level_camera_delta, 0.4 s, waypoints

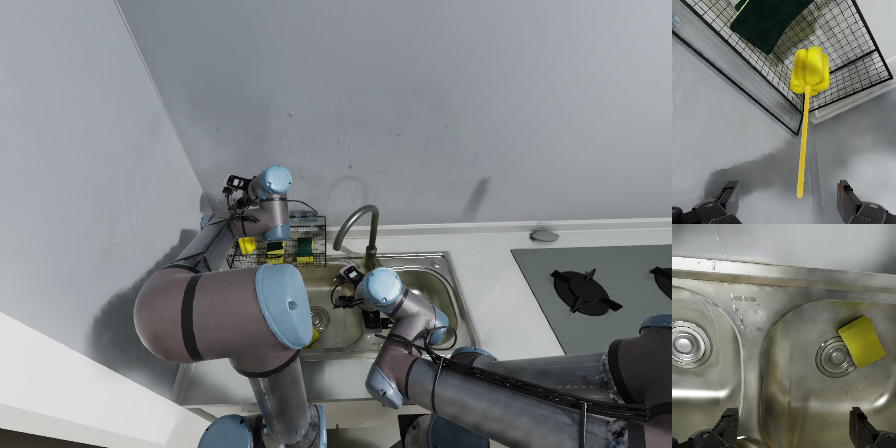R 62 823 410, -10 94 34, -99 -7 -10, 88. L -322 696 726, -55 69 47, -63 2 -78, 80. Camera 957, -1 75 67, 100 1 0

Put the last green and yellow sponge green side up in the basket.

R361619519464459487500 L499496500500500499507
